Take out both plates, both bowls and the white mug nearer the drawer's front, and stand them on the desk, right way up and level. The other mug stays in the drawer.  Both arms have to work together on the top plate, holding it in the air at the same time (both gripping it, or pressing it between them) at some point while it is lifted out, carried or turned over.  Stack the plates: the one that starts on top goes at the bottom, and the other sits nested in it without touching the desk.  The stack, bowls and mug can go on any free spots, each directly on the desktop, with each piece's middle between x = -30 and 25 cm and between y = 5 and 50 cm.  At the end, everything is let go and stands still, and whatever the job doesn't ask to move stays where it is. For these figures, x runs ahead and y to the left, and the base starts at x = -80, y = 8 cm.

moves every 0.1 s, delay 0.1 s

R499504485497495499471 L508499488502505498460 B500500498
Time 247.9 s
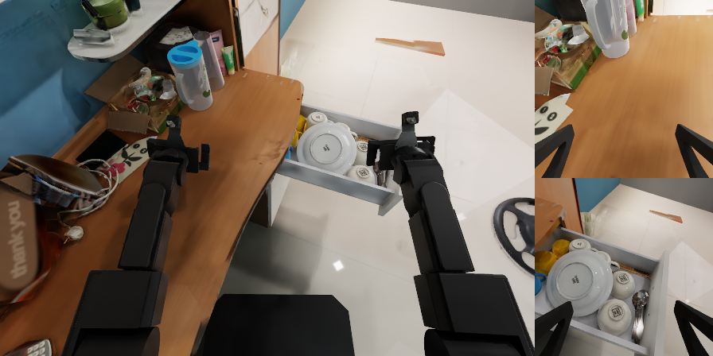C560 R579632353513549586599484495099e581612233 L442634354495551586599515497099e431613235

R500507471493491497471 L515498477503510496460
R504506467493492496483 L512502471502510498460
R504504468494491496500 L508502471502510499476
R498501468495489497500 L513497473503511497491
R501502469495491496500 L512497475503510499500
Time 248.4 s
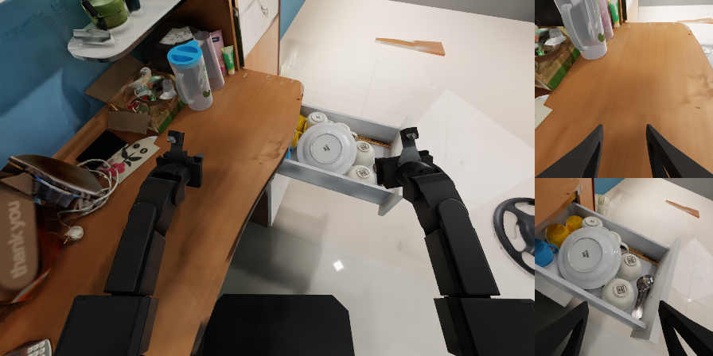C560 R577636341502558581598481511068e587611225 L449634345513546588598508482041e428612226

R501504468494490496500 L514501472502510498500
R498503467493488496500 L516499470503512497500
R502502469494491496500 L513499473502510498500
R500503469494491497500 L513501472502510498500
R497504466493489496500 L517498471504512497500
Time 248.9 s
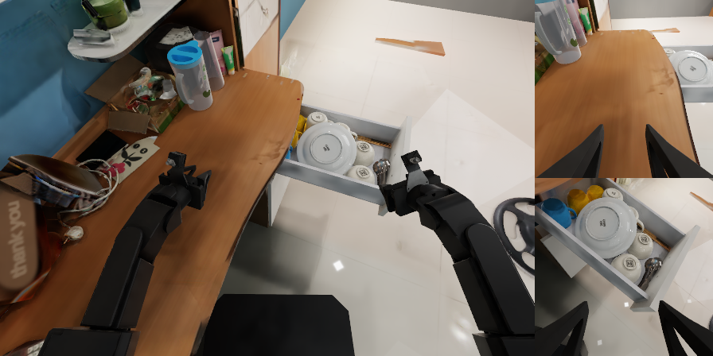C560 R576640324491569572592479532068e598605213 L458633332533538586593502463040e422610215

R500503469494490496500 L514502472501511498500
R500504468494490497500 L513503472501511498500
R498504466493489497500 L517499471503512497500
R499504469494490496500 L515501472502510498500
R499505469494490496500 L514502471501511498500
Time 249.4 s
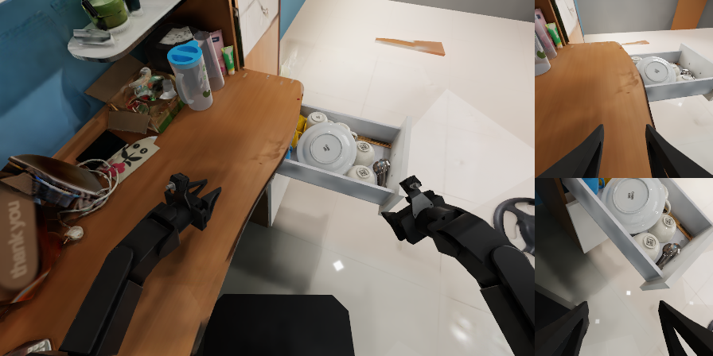C560 R576644309484577562585478548068e605599205 L465633320550531581585499448040e417606209

R498506466493488497500 L517500470502513497500
R499506468493490497500 L513501473502511498500
R500508469494491496500 L514503471502510498500
R496509468494489497500 L516502470502511497500
R498511467493489497500 L515504471501511499500
